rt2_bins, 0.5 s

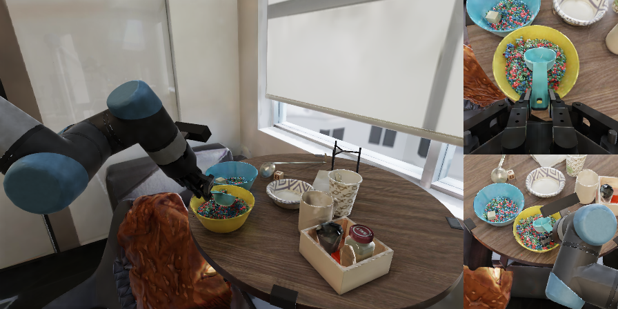R 488 -208 138, 50 -1 -87, 2 -100 2, 20. Camera 85 -599 462, 74 55 -38, 58 -81 -4

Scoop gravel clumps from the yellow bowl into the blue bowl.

0 117 127 112 131 98 116 254
